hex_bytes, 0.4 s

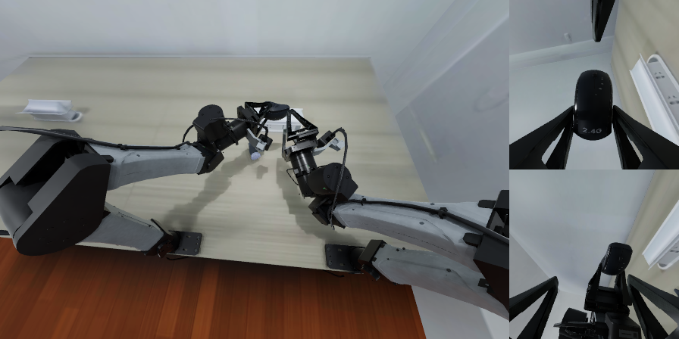R 82 311 266, -26 -21 94, 5 97 23, 98. L 23 342 346, 80 2 61, -11 99 11, 53. Camera 564, -4 92 40, 100 4 0

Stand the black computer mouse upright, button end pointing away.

80C8028047EA80A7F60007FC7B67FE849815812856
